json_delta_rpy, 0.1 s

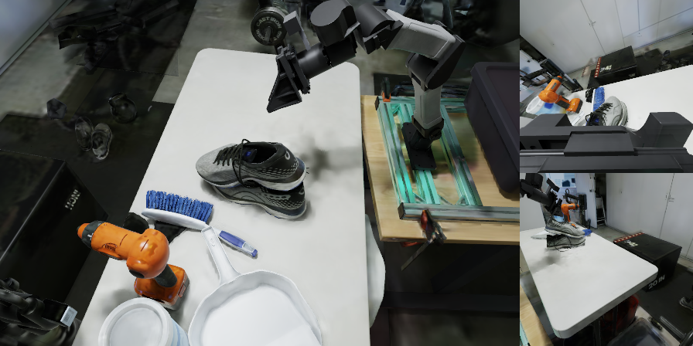R 496 204 260, 86 15 -48, -5 -93 -38, 50. Camera 503 759 768, 2 -58 -81, -100 -5 1

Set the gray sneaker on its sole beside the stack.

{"arm": {"position": {"x": 2.9, "y": 3.4, "z": 0.5}, "rotation": {"roll": 0.3, "pitch": -0.1, "yaw": 0.1}}}
